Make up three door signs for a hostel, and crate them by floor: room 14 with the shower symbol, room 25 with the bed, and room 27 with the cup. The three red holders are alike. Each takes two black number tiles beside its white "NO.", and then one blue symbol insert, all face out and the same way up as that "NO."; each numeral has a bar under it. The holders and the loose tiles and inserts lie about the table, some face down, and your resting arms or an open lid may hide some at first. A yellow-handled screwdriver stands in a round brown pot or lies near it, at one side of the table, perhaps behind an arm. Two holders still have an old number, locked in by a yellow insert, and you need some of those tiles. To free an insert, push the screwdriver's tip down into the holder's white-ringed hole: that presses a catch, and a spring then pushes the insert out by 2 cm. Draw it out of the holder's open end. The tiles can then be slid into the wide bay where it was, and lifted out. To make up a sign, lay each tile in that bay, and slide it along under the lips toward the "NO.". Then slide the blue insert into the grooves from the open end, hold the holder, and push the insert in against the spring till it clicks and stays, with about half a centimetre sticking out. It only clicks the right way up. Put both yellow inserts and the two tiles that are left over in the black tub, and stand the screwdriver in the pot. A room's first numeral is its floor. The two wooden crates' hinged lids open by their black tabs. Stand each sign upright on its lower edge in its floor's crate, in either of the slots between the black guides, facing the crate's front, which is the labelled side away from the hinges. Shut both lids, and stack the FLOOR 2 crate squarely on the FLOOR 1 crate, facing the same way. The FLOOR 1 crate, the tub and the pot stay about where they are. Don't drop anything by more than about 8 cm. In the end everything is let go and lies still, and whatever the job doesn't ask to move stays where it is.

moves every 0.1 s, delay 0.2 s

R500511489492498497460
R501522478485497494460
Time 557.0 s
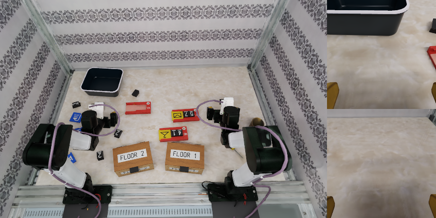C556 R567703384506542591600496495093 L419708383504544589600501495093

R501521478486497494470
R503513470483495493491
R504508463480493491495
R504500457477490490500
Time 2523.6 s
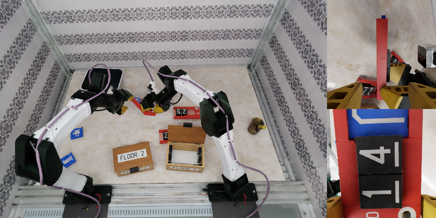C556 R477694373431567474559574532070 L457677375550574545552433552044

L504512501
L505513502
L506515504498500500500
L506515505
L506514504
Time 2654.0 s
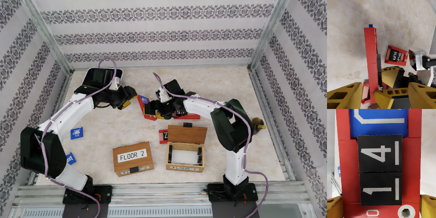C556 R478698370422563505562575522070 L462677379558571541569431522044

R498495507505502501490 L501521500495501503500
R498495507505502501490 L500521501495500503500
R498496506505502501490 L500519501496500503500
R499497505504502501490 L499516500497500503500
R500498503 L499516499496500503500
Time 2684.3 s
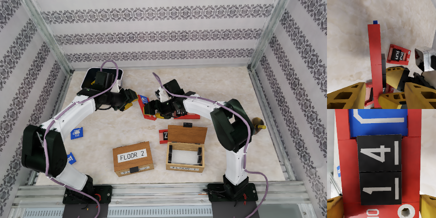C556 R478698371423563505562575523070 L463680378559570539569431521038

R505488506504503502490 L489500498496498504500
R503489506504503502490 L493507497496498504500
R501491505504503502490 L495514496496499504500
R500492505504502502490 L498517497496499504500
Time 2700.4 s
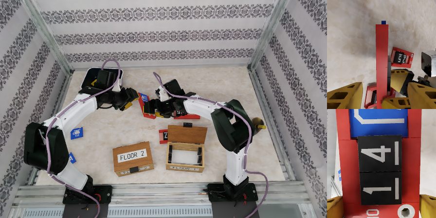C556 R478696372422562509562575524070 L463682380557572540571432521043

L509511505
L506507503
L504506503
L504507503500500499500
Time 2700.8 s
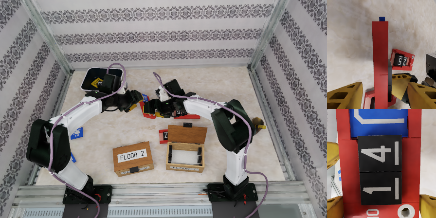C556 R478696372422562509562575524070 L467687381557571542570432520043

L504510502
L505512500498501500500
L505510499
L504507499
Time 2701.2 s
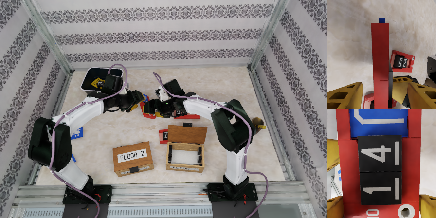C556 R478696372422562509562575524070 L468689382557570542570431520043

L502504500
L501503500
L501503500
L501504499
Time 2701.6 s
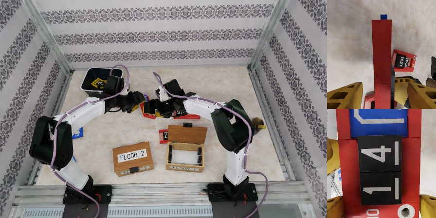C556 R478696372422562509562575524070 L469689382557571541570431520043

L501504499
L500503499
L500502500
hold
hold
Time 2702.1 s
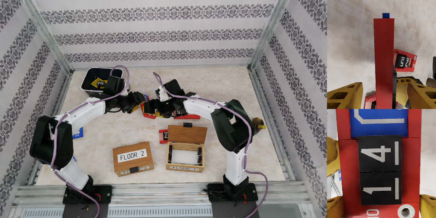C556 R478696372422562509562575524070 L469690382557571541570431520043

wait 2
L500500500499500500465
L500500500499500500465
L500500500499500500482
L500499500500500500493
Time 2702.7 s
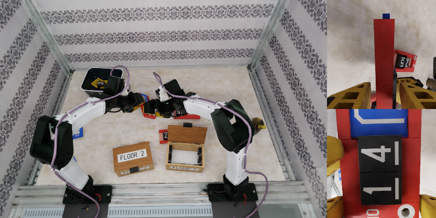C556 R478696372422562509562575524070 L469691382557571541570432520016

L500499500500500500493
L500499500500500500493
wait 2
R500500500500500500522
R500500500500500500522
R500500500500500500515
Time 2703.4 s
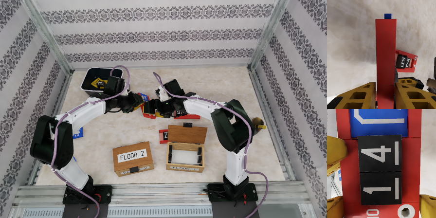C556 R478696372422562509562575524075 L469691382557571541570432520016

L501496500
L501495501
L501495501
R509498496498499499500 L501495501
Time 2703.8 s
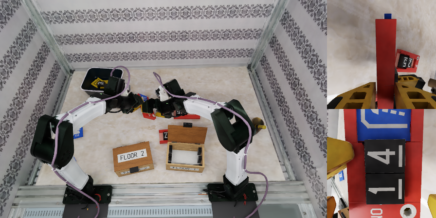C556 R477696372422561509562575525090 L469692382557572540571433521016

R518496493497498498500 L501495501
R527488493498498498500 L501495501
R532484492 L501495501
R532485493498499498500 L501495501
R526491492497499498500 L501495501
R521498491499499498500 L501495501
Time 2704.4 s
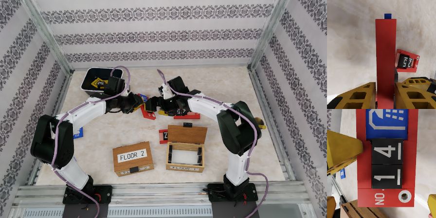C556 R483691372422561511561574527090 L469692382557572540571433521016

R520502491500500498500 L501496501
R517504492 L501496501
R510505495 L501496501
R503506498 L501496501
